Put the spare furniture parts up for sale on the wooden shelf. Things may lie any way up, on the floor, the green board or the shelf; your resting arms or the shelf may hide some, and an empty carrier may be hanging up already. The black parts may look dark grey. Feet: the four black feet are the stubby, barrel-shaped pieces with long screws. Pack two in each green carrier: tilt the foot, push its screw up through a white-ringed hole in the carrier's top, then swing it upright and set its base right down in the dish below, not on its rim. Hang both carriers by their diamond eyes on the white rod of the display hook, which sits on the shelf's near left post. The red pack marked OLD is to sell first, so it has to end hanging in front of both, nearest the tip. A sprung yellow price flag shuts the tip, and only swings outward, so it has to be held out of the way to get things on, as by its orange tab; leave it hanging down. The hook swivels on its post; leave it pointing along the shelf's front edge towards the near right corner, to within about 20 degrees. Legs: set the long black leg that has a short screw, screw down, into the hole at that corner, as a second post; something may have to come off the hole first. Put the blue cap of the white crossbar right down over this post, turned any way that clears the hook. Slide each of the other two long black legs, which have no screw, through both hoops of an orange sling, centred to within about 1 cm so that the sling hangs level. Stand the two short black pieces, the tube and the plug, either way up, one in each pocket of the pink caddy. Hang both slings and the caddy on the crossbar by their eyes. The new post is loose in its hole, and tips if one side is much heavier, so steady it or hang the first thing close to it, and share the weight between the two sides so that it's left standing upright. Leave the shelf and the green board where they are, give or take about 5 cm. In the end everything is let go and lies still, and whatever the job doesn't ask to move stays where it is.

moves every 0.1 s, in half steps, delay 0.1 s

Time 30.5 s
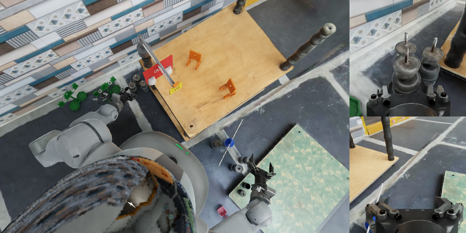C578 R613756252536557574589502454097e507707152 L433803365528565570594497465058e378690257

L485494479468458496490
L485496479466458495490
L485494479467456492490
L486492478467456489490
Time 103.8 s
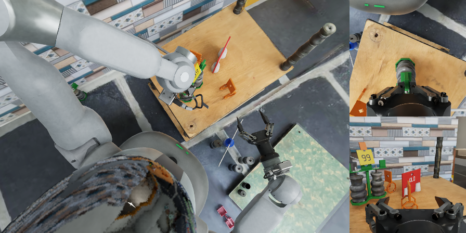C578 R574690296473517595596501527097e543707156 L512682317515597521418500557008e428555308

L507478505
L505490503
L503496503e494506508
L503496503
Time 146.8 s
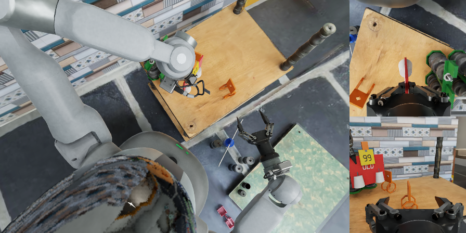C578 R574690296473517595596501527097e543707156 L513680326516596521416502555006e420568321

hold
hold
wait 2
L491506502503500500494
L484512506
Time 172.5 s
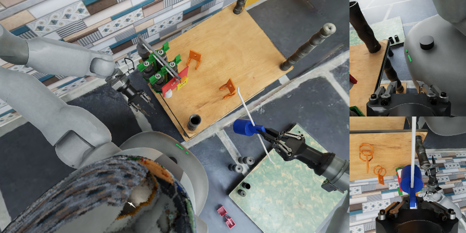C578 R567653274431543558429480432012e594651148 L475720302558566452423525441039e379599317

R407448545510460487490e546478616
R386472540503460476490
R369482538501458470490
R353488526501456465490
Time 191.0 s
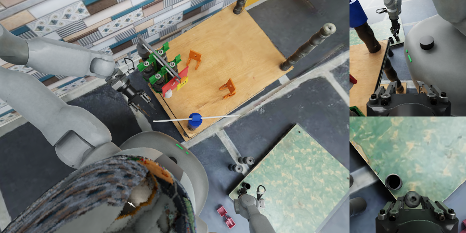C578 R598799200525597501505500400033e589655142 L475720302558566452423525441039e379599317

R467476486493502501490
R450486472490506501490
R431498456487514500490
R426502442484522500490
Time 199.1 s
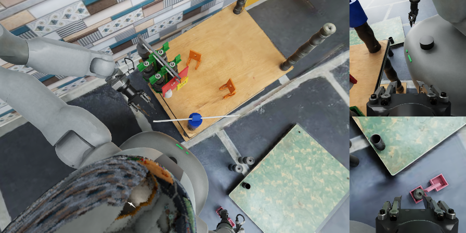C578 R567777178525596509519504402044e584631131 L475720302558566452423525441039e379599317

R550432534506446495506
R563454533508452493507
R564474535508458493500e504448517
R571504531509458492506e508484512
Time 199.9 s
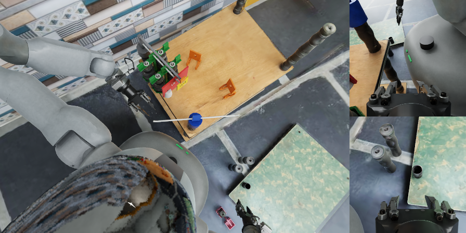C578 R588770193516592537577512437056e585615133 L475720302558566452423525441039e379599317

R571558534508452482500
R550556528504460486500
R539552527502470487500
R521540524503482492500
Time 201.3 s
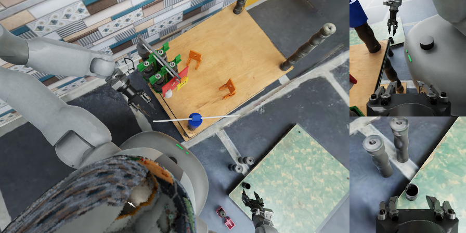C578 R604792206510587548598501479060e583644131 L475720302558566452423525441039e379599317

R505518512
R502516509
R502516509
R501516510
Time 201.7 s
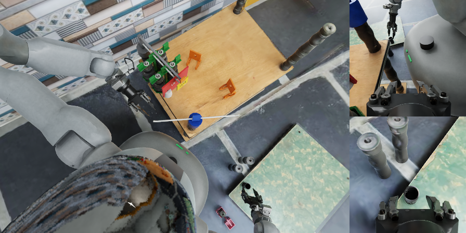C578 R605796208510587549598501479060e582649132 L475720302558566452423525441039e379599317

R501514510
R502514509
R502512509
R501512507
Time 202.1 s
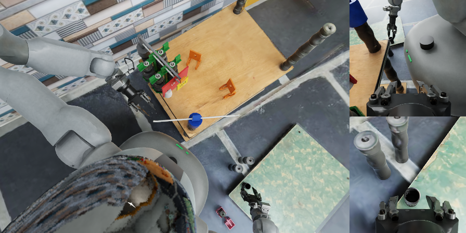C578 R606799210510587549598501479060e582653133 L475720302558566452423525441039e379599317

R501510504
R500504503500500500460
R500500500500500500460
R500500500500500500460
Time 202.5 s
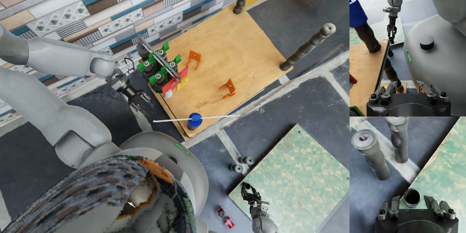C578 R606800211510587549598501479043e582655133 L475720302558566452423525441039e379599317

R500500500500500500466
R500500500500500500466
R500500500500500500466
hold
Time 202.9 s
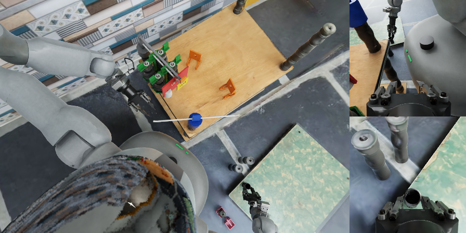C578 R606800211510587549598501479034e582654133 L475720302558566452423525441039e379599317

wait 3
R500488500
R500474500
R502454493497498503490
R500442484497496505490
R499450474497494508490
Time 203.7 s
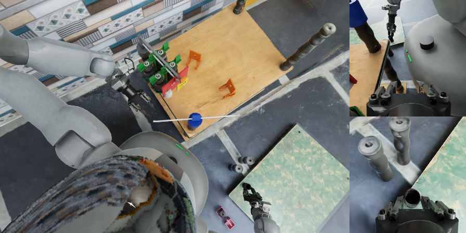C578 R605794211508587548598503480034e583649132 L475720302558566452423525441039e379599317

R497466463495494510490
R498486439495490510490
R495498417495486512490
R502508382496482511490
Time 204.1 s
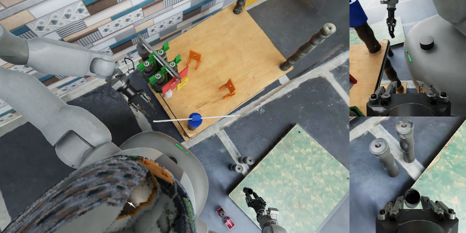C578 R603788203497588547599510487034e584641131 L475720302558566452423525441039e379599317

R510506370502478509490
R501506370504482507490
R492504386504486507490
R463502395503488510490
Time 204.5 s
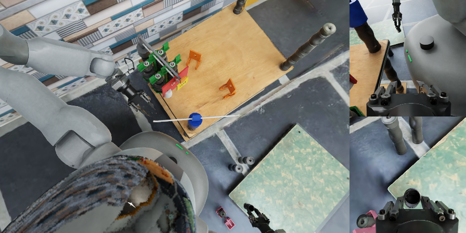C578 R602788181484586549598518502034e584639130 L475720302558566452423525441039e379599317

R445502402506490510490
R423508410505492515490
R418514417503494516490
R434520441503496513490
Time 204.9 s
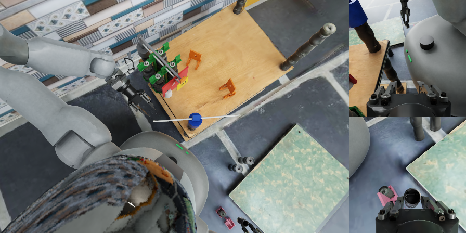C578 R590788164473581552596525511034e582641130 L475720302558566452423525441039e379599317

R448526455502498511490
R473524478502500509490e477538488
R485522486e478532487
R505510503
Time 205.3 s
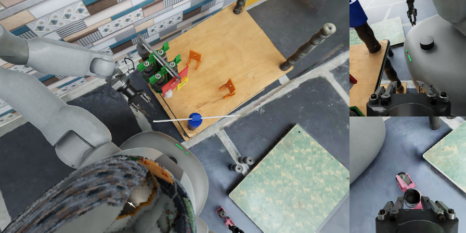C578 R580793156465578552594533513034e580648128 L475720302558566452423525441039e379599317

R505502503
hold
hold
hold
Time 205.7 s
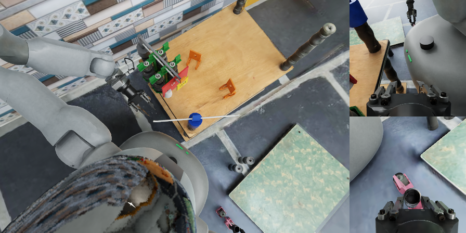C578 R581794156466578553594532512034e578649128 L475720302558566452423525441039e379599317

hold
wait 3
R500516503
R501530504501500502490
R501524507
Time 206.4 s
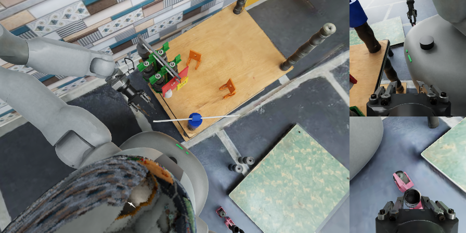C578 R581795156466578553594533513034e578651128 L475720302558566452423525441039e379599317

R504516505
R504512502
R507508502
R508506501
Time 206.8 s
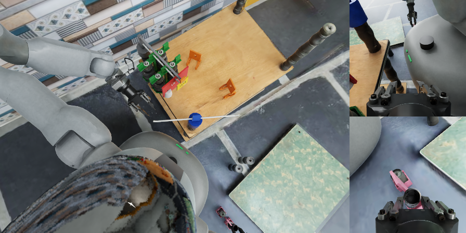C578 R581799156465577553593533513034e576656128 L475720302558566452423525441039e379599317

R511504501499500493490
R511502504500500487490e495484488
R498498501498500483490e497466484
R500498506498500476490
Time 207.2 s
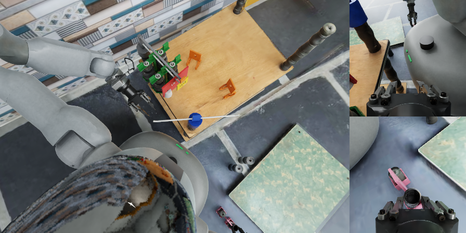C578 R582801156471580552595527512034e576654127 L475720302558566452423525441039e379599317

R490498506496498474490
R485498505498500476490
R480500501496500477490
R479502500496498477490
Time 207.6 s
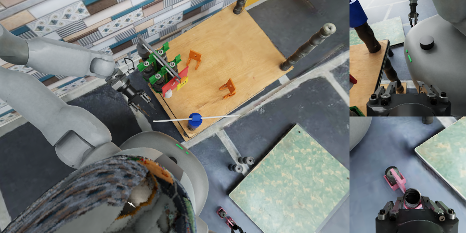C578 R582801157486585551599510511034e577648126 L475720302558566452423525441039e379599317

R483500502498498489490
R489498499
hold
hold
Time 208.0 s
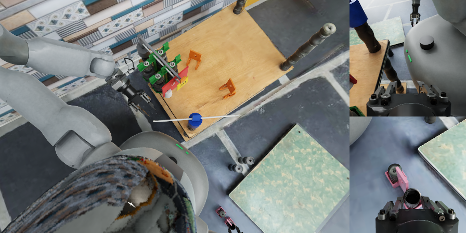C578 R580802157494587549599500512034e577645125 L475720302558566452423525441039e379599317

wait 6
R500506500
R500512500
R498516501
R497518503
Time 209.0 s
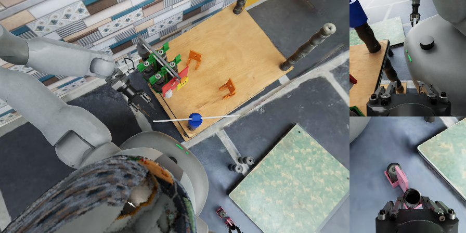C578 R580803156494587549599500512034e577646125 L475720302558566452423525441039e379599317

R500516503
R500510503500500500514
R500504503502500499512
R501500504502500499510
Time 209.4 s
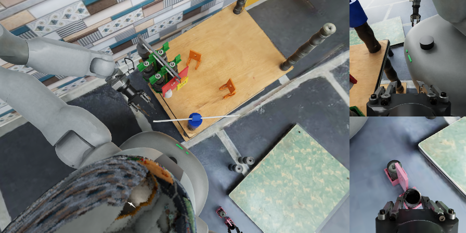C578 R580805156494587549599500512038e576648125 L475720302558566452423525441039e379599317

R498500504
hold
hold
hold
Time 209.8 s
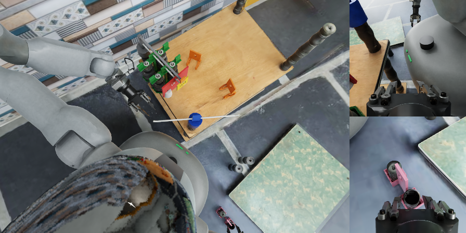C578 R580805157494587549599500512045e576648125 L475720302558566452423525441039e379599317

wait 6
R500490494
R502478487
R506462476
R508450469
R502454475500486503500
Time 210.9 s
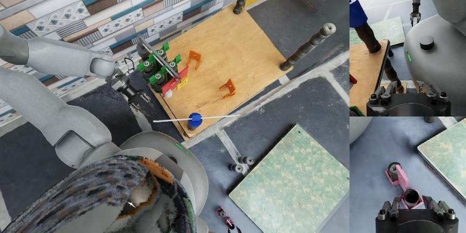C578 R580800154494587550599500512045e578644125 L475720302558566452423525441039e379599317

R500460484500474506500
R504462499500468503500
R507458508500464500500
R507440518502462496496
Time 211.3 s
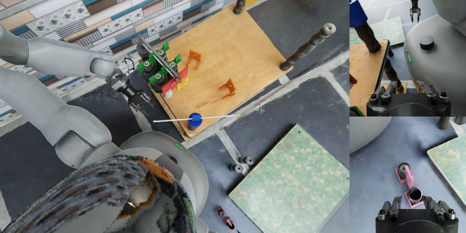C578 R578793152484586548596503527045e581638127 L475720302558566452423525441039e379599317

R511426519502462493500
R510438515500466494500
R508456509499468498500
R505480509500478500500
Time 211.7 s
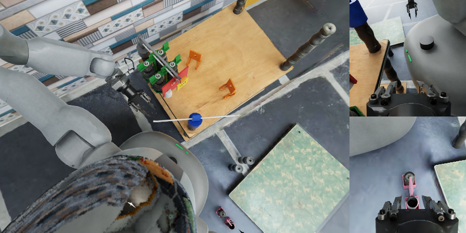C578 R579781155473587542584500554042e586626132 L475720302558566452423525441039e379599317

R507494508500488497500
hold
hold
R506498500
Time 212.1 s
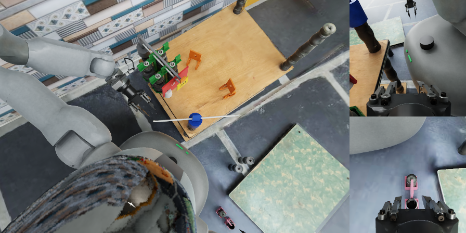C578 R579779156470587539579500561042e586624133 L475720302558566452423525441039e379599317

R506498500
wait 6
R493522511
R489538518
R481540524503500503500
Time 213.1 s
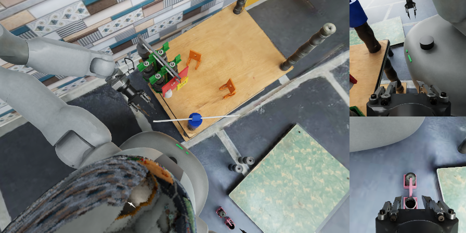C578 R579781156471587539579499561042e586625132 L475720302558566452423525441039e379599317

R484534519
R495520512
R492516509
R492518507
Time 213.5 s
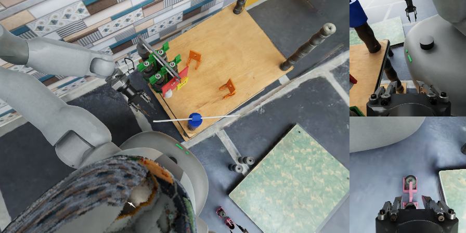C578 R577787160470587539579500561042e584631130 L475720302558566452423525441039e379599317

R489518509
R491516508
R492514507
R492514507
